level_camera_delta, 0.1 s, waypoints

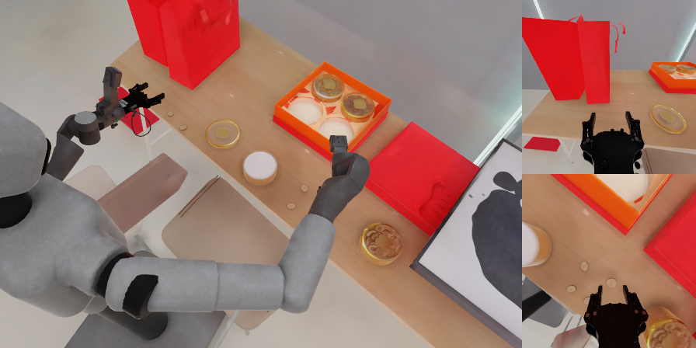R 208 1042 547, 2 97 25, 100 0 -7, 48. L -364 962 900, 59 25 77, 80 -1 -61, 70. Camera 1096, 0 86 51, 100 0 0

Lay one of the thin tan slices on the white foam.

R503508502496499500499
